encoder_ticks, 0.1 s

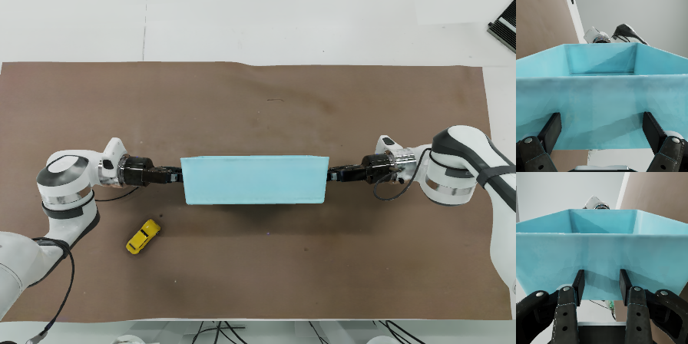R joints -14 27 11 -112 77 88 -63, 549 -162 159, -14 99 -4, 23 0 -97, 44. L joints -10 25 10 -116 -87 82 65, 546 162 158, -8 -100 -1, -24 1 97, 88. Camera 454 4 867, 15 -1 -99, 1 -100 1
1892,2354,2168,771,2923,3050,1336,44,1934,2328,2162,725,1061,2986,2792,88

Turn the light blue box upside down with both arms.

1906,2312,2190,701,2998,3084,1437,43,1911,2274,2146,649,1001,3034,2682,87
